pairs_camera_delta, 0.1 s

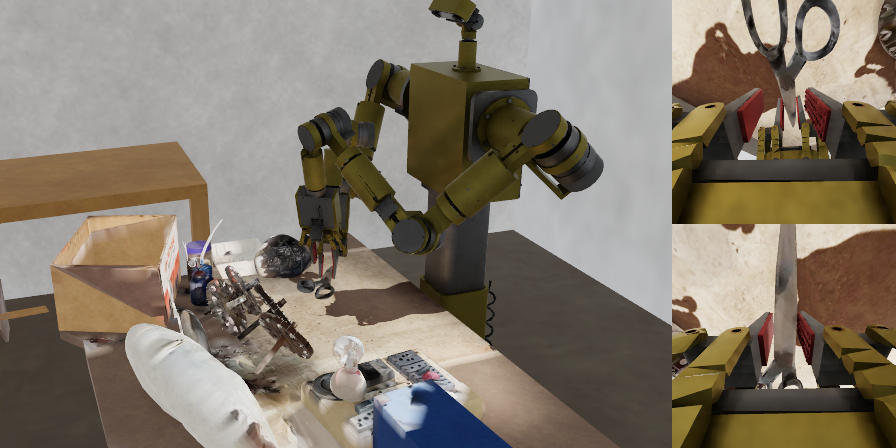R -21 119 1953, -5 98 19, 100 7 -7, 24. L -26 82 1873, 9 77 63, -97 -9 24, 43. Camera 862, 0 -94 -34

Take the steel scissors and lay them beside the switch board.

R: position x=+10 y=-10 z=-6 rotation rx=-2.2 ry=+9.5 rz=+2.6 grip=-10 | L: position x=+1 y=+0 z=-1 rotation rx=+0.2 ry=+0.2 rz=+0.1 grip=+1
